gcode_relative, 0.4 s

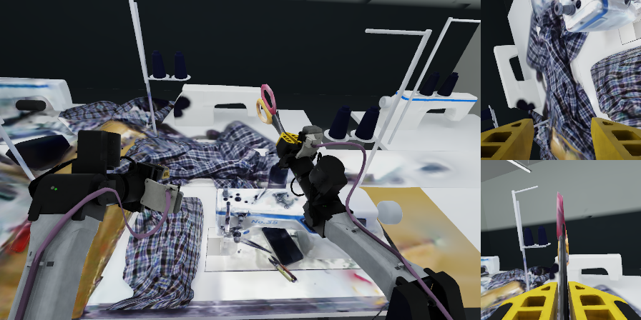R 430 -127 447, 89 31 34, 36 -93 -9, 7. L 290 189 390, 71 -39 -59, -55 22 -81, 42. Camera -140 36 787, 80 -6 -60, -4 -100 4

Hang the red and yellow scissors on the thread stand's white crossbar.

T1 G91 G1 X56.4 Y-77.3 Z33.3 A-0.7 B-12.7 C-24.1 S0.0
T2 G91 G1 X0.0 Y0.0 Z0.0 A0.0 B0.0 C0.0 S41.5
